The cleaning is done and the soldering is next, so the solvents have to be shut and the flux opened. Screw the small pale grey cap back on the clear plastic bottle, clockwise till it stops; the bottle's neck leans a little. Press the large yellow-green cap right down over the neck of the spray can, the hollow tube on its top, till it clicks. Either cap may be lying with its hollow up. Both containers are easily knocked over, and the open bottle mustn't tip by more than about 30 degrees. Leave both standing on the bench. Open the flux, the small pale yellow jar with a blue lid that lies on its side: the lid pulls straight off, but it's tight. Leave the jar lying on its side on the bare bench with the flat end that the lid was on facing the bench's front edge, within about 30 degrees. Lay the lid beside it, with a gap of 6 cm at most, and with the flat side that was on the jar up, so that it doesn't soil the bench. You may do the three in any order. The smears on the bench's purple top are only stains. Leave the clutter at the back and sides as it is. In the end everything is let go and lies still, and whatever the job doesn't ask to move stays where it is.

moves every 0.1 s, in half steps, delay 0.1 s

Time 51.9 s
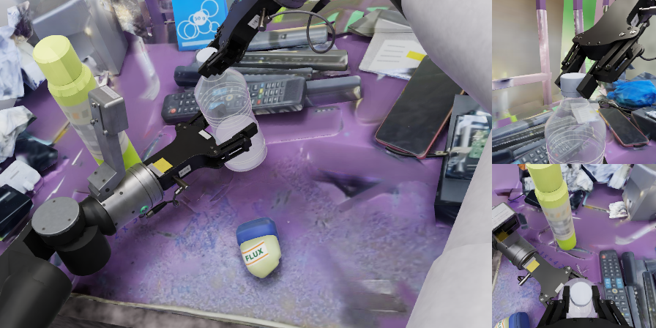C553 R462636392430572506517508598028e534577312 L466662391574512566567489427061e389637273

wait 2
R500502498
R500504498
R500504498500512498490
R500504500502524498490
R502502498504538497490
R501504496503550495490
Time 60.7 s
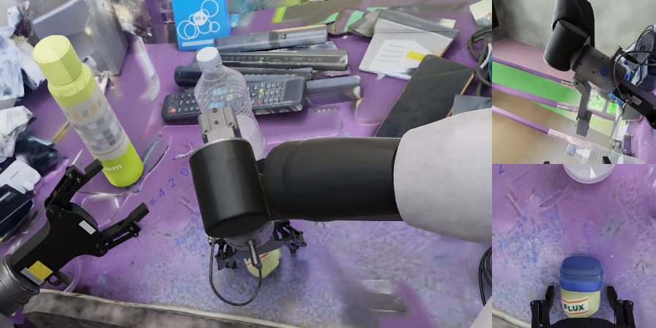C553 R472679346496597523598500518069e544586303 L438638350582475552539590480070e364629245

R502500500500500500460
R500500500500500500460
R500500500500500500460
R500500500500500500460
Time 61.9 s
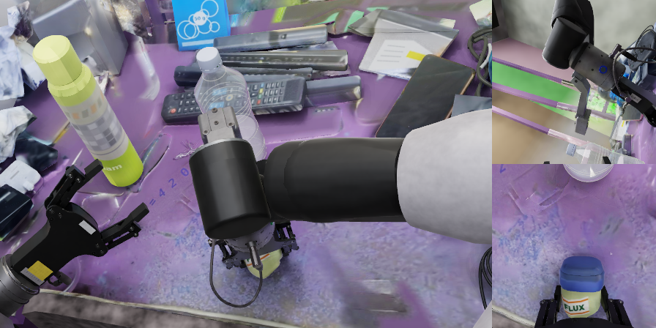C553 R472677345496597524598500518048e547585301 L438638350582475552539590480070e364629245

R494408503520490542490 Le479492507
R502414500516488552490 L508494497513500506500e480494513
R500426498512484559490e583488385 L517490492526502512500
R508434497508484559490e565494388 L527478492542502514500
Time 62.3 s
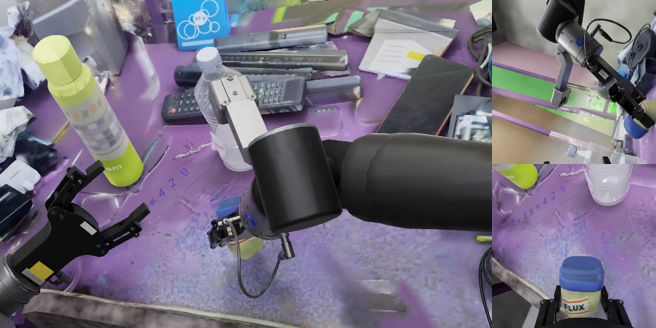C553 R468659345457584532589533531048e562580285 L440637349583475549535593488070e362629247

R507440493507484560490 L533474491553502517500
R508440497508486559490 L543470490559502520500
R508440499508486559490 L551468487562504521500e486500546
R506440497508484559490 L554468484559504520500e486500546
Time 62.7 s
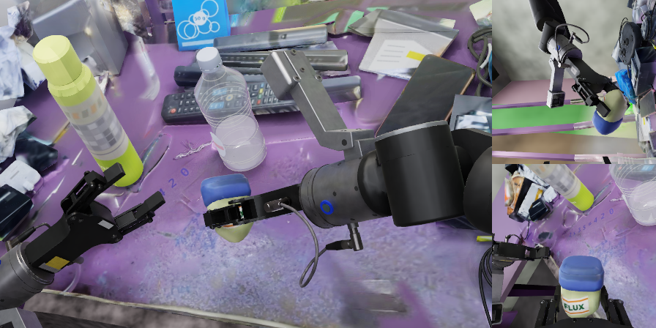C553 R467645342420554527560566545048e570579270 L448633347588470537521594527070e363630253

R504440499508482557490 L554468482557506518500
R504444499508484553490 L544474486542504512500
R500446500507484549490 L533480491531502508500
R498462498505488538490 L519488491517502504500
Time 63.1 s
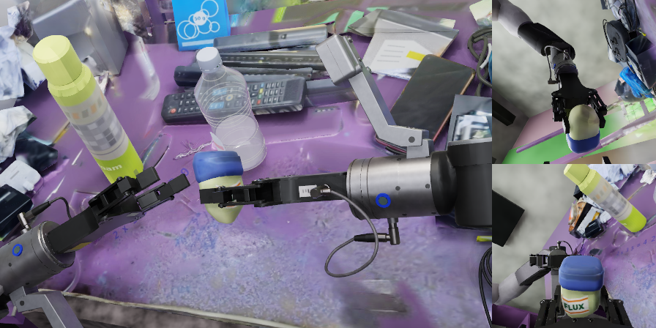C553 R467633341404521518528580553048e570581269 L456629345592470526512584553070e362630259

R498474502506492525490e488532512 L507492495
R498486502502496514490e492522503 L502496498
R498496502 L502498498
hold
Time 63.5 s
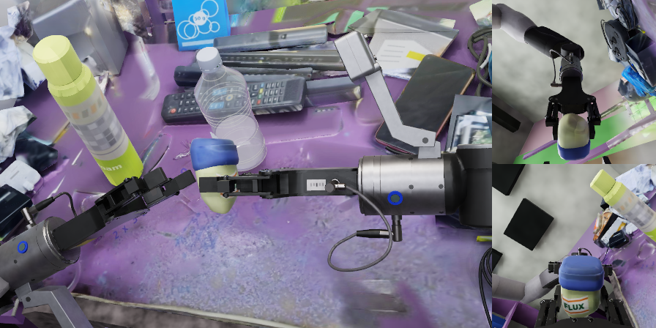C553 R467629341401505514512582556048e568586271 L457628344592470525512582556070e362631260

R498496502 L501498496
R498496502
hold
hold
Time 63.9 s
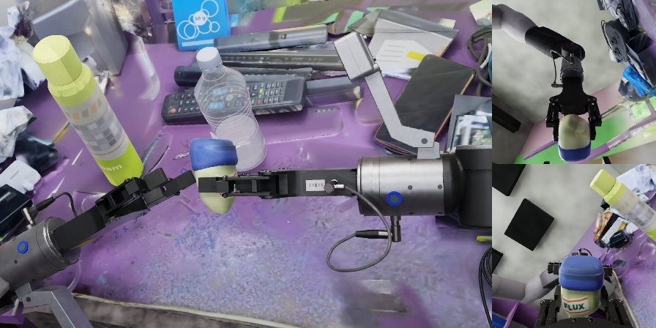C553 R467629341401505514512582556048e568586271 L457628344592470524512582557070e363631261

hold
L517494504
L534488509
L546482512
L546482512
L542484510
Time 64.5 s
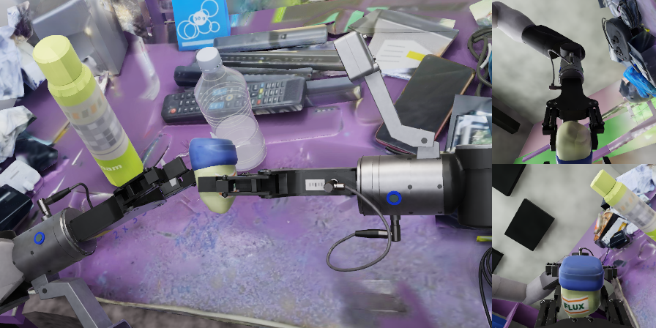C553 R467629341401505514512582556048e568586271 L464626346592470524512582557070e366632262

L536486509
L519492505
L506498501
hold
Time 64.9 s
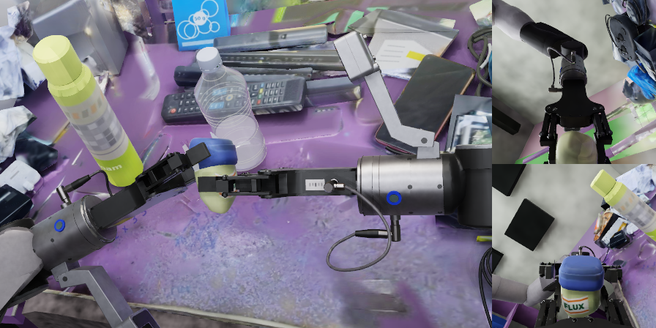C553 R467629341401505514512582556048e568586271 L469624347592469524512581557070e369633264

hold
L500502502498500502460
L500502502498500502460
L500498500500500500460
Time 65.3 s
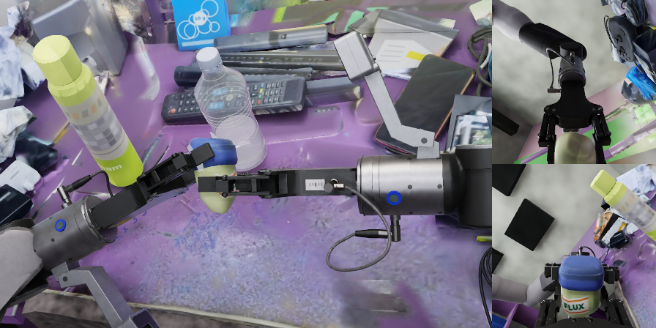C553 R467629341401505514512582556048e568586271 L469624347592470524512582556056e369633264

L500500500500500500460
L500500500500500500460
L500500500500500500460
hold
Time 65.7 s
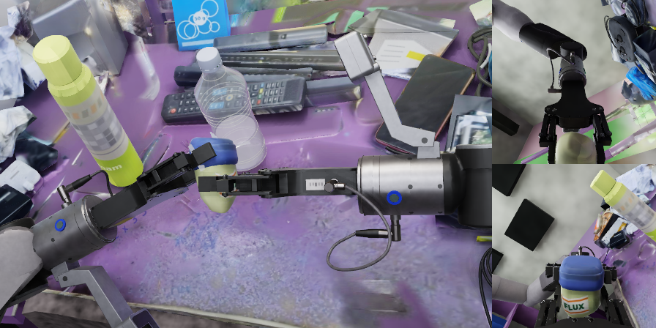C553 R467629341401505514512582556048e568586271 L469624347592470524512582556053e369633265

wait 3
R501502496 L499498504
R501504492 L499494508
R502508488 L498492512
R502512484 L496490517
R501514480 L495490519
R501516478 L493488523
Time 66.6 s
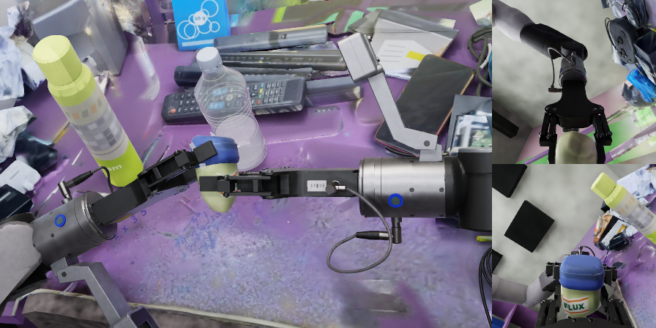C553 R467628341401504515512581558048e568586270 L470623347593471522512582556053e369634266

R500520474 L492486527
R498522470 L490484530500494498490
R498518474 L491488523
R501506494 L501498504
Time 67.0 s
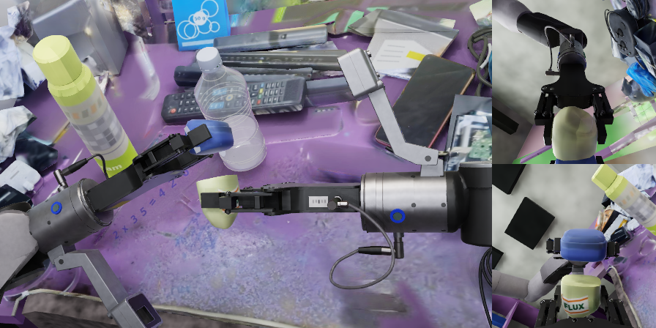C553 R467631337401504514511582557048e568586269 L469621351592470524511582556053e370634267

R502504498
R502504498
R502504498
R502504498
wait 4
R504506501511492494490 L501510506486498498490
R509512505523484489490 L504518514471496498490
R514516514538476482490 L507532519453494497490
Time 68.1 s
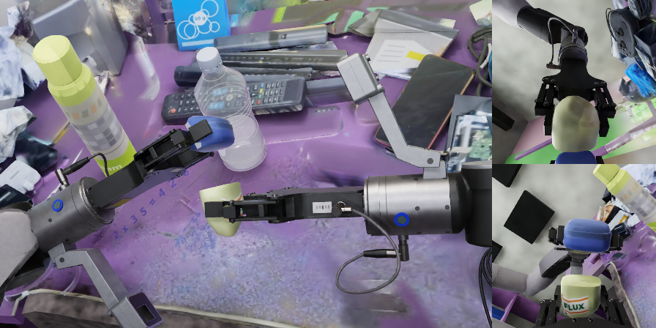C553 R468633336401507510511578561048e568586270 L469623353592472527511586550053e371634266

R519520518548470479490 L506538525443492494490
R521520521551466478490 L508544525437490495490
R521522521553464476490 L508544527433490495490
R519522521555464476490 L509544521432490494490e536506469
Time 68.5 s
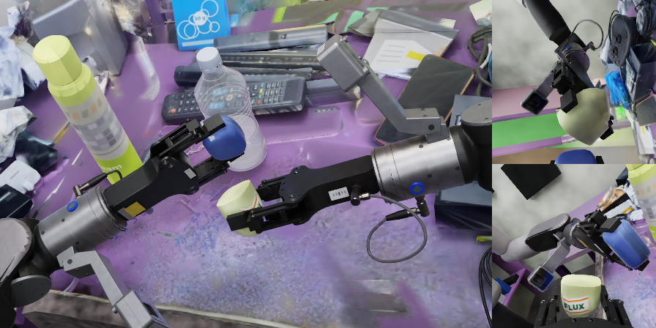C553 R472638337403522491504552585048e565586278 L471632358589485542512599510053e379636260

R519522521555464476490 L508546517432490494490e523502478
R521524521553462476490 L511552508433492495490
R521522521551460477490 L510550503433492495490
R519524521549458477490 L508552499433490495490
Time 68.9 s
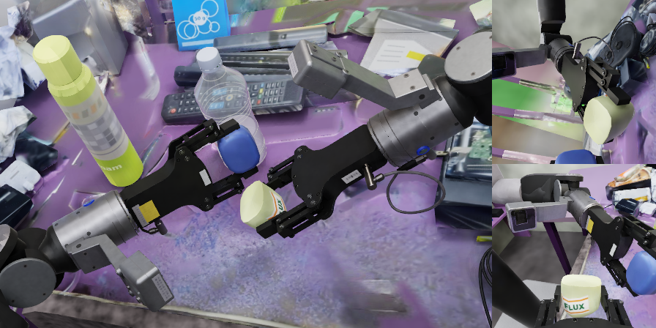C553 R477645340413545478485517597048e561584286 L473642362586506550516591461053e385637255

R519526521549456477490 L510552497433490495490e502500498
R521530519545452477490 L511554490432490494490e491500507
R521530519541448478490 L512558482435494497490
R519532520539446476490 L513558476435492495490
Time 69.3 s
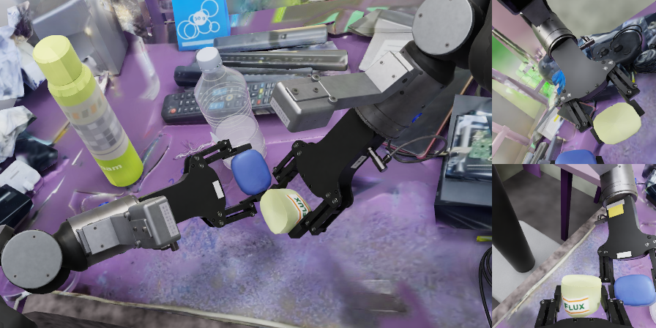C553 R483652343432567471453491588048e557581293 L474655360583528548523560424053e388637254

R519532520537446477490e464464548 L513554476432490494490
R519534520531444477490e458462548 L510560474433490495490e499502522
R527538520529442474490 L509562477437490495490e486502532
R523538519527440474490 L503566481460496500490
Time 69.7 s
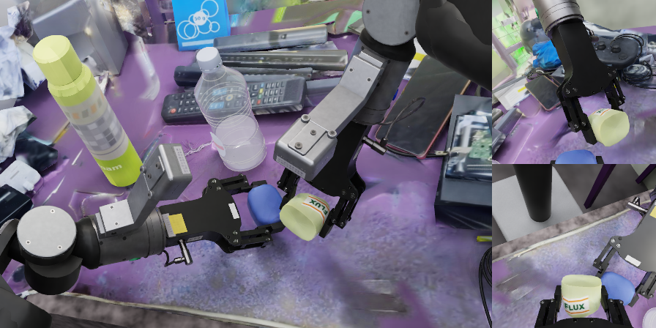C553 R489660346458585467420483558048e549576302 L477667355582545535531516406053e391638256

R519538518525440474490 L505564489478498501490
R515540518523442475490e452478535 L501548494488500502490
R514542516521444475490e456476533 L500530498e478500517
R514546510516460482490 L500512502e470498516
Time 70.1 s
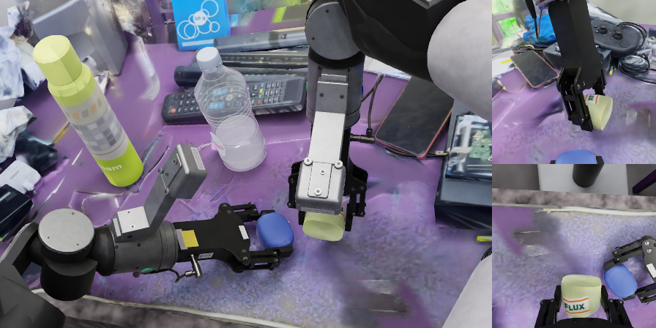C553 R494669350489596472402494518048e541575308 L477677353582550529533501405053e391638259

R503552504509476491490 L498510498
R497544496502490498490 L498506498
R493528495e481502511 L498506498
R496512501e487492508 L498506498e484498504
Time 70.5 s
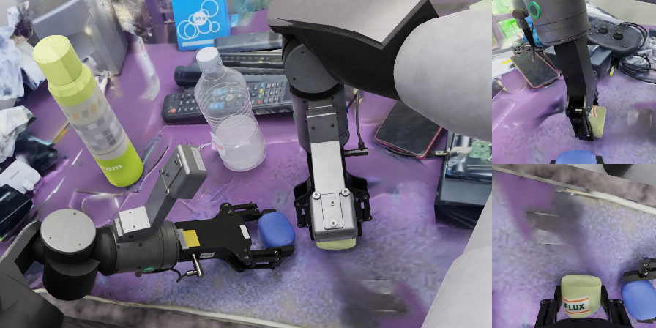C553 R495679350498597477400499503048e537576311 L478678353582550529532501405053e387638261

R503502504 L498506498e484498504
L498506498
L498506498
L498506498
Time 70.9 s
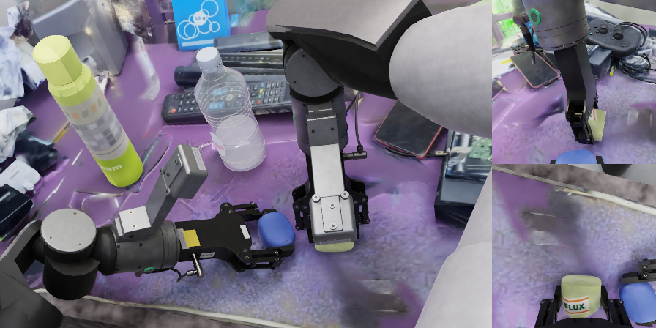C553 R495679351499597477400499502048e536575311 L478678353582550529532502405053e386637262

L498506498
L498506498
L498506498
L498506498
L498506498
L498506498
L498506498
L498506498
R500500502500500498523 L498506498500500500518
R500500502500500498523 L498504498500500500518
R500500500500500500520 L498504498500498500516
R496498499500500502505 L505490503
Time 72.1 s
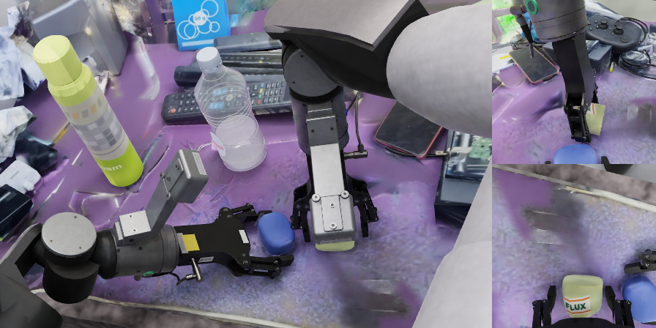C553 R496679351500597477400501502067e535575312 L477680353581551528532501405068e386637261

L504490501
L504492501
L502494502
L502496502
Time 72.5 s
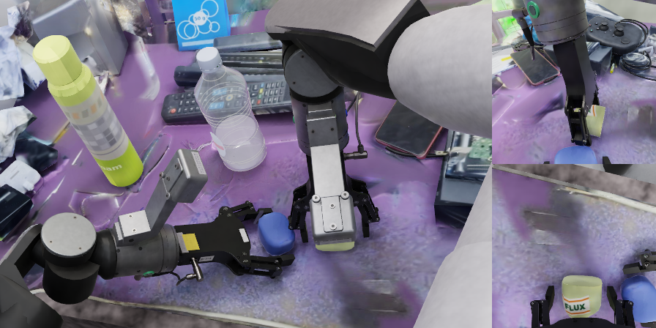C553 R495679351500597477400500502069e536575311 L477679353581550529533501406070e386637261

hold
R500480500 L485488496
R500458500 L470478490
R503434504 L449460485
R505424503 L443444482
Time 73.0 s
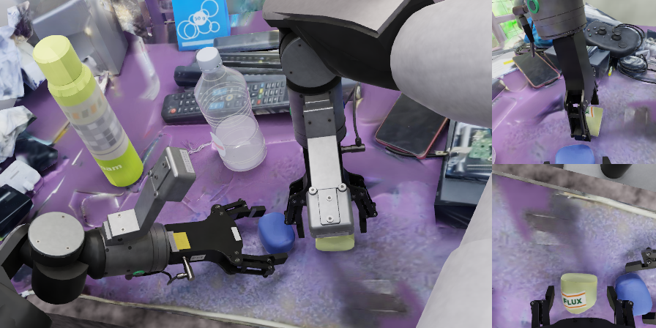C553 R495672350499597476400500502069e537570311 L473674351582550529532501405070e382637259

R505434505e500434500 L445434486
R505450505e492438503 L452434487
R509472505 L462448489
R505490503 L471464492
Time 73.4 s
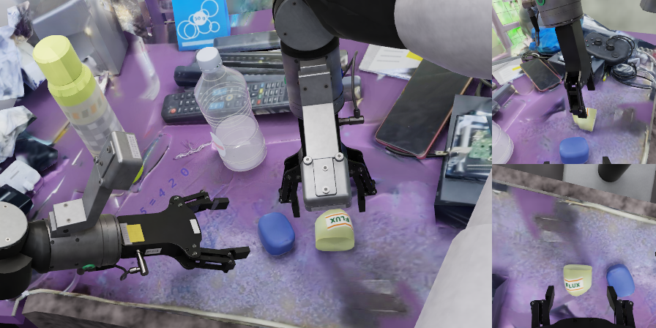C553 R495662351499597477400500503069e537561311 L465662348582550529533501405070e376635255

L485486496
Re494492503 L492496499
Re494492503 L496502501
L496502501
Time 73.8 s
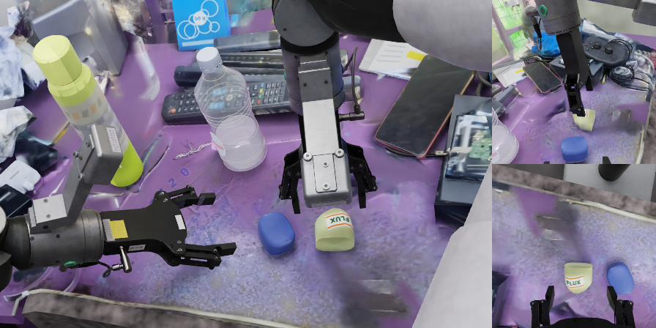C553 R495661351499597477400500502069e537560311 L462659348582550529533502405070e374635254

L496504501
L496504501
hold
hold
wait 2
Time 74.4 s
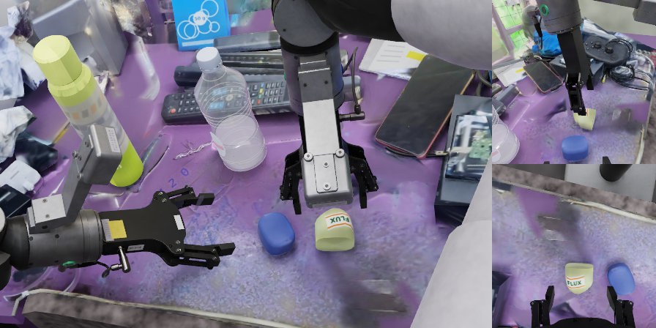C553 R495662351500597477400500502069e537559311 L462659348582550529533502406070e374635254

hold
hold
hold
hold
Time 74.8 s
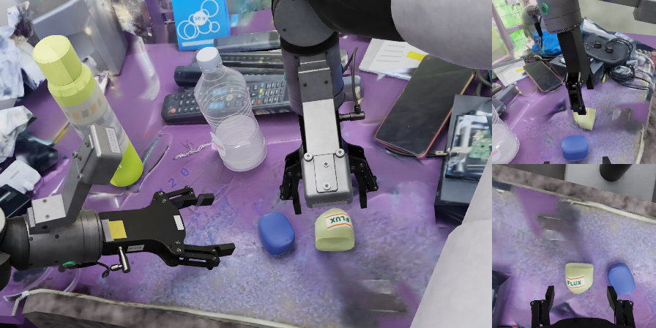C553 R495662351500597477400500502069e537559311 L462659348582550529533502406070e374635254

hold
hold
hold
hold
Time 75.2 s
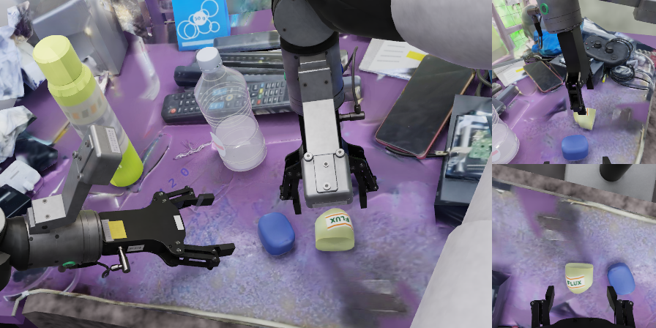C553 R495662351500597477400500502069e537559311 L462659348582550529533502406070e374635254

hold
hold
hold
hold
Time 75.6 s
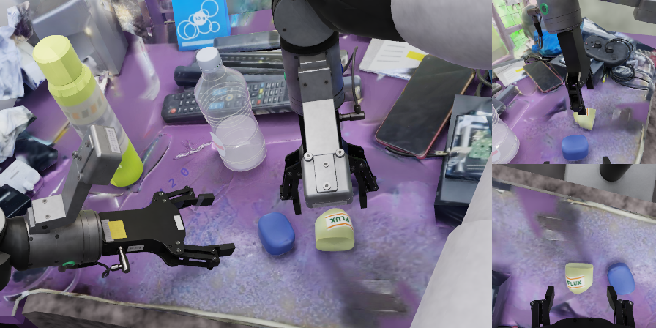C553 R495662351500597477400500502069e537559311 L462659348582550529533502406070e374635254

done
